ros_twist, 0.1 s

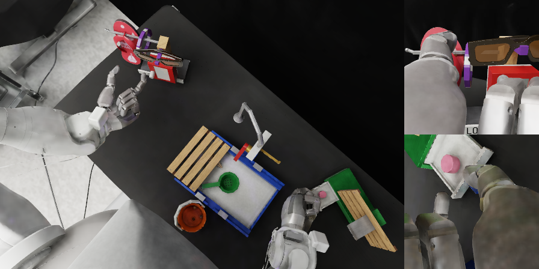R 491 -227 52, 75 -45 -48, -53 -85 -5, 29, tips -43 -80 196, -38 -115 195, -19 -80 96, 0 -82 92, 20 -87 81. L 378 413 196, 84 31 44, 54 -56 -63, 69, tips -52 62 200, -51 143 200, -17 78 100, 1 80 93, 21 83 84. Camera 261 25 998, 15 14 -98, 68 -73 0

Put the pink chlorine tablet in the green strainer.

right_twist: {linear: {x: 0.017, y: 0.002, z: 0.000}, angular: {x: 0.20, y: 0.28, z: -0.19}}
right_gripper: {position: 0.032}
right_thumb: {thumb_x: 0.000, thumb_y: 0.000, thumb_z: 0.000}
right_index: {index_x: 0.000, index_y: 0.000, index_z: 0.000}
right_middle: {middle_x: 0.000, middle_y: 0.000, middle_z: 0.000}
right_ring: {ring_x: 0.000, ring_y: 0.000, ring_z: 0.000}
right_little: {little_x: 0.000, little_y: 0.000, little_z: 0.000}
left_twist: {linear: {x: 0.000, y: 0.000, z: 0.000}, angular: {x: 0.00, y: 0.00, z: 0.00}}
left_gripper: {position: 0.071}
left_thumb: {thumb_x: 0.000, thumb_y: 0.000, thumb_z: 0.000}
left_index: {index_x: 0.000, index_y: 0.000, index_z: 0.000}
left_middle: {middle_x: 0.000, middle_y: 0.000, middle_z: 0.000}
left_ring: {ring_x: 0.000, ring_y: 0.000, ring_z: 0.000}
left_little: {little_x: 0.000, little_y: 0.000, little_z: 0.000}
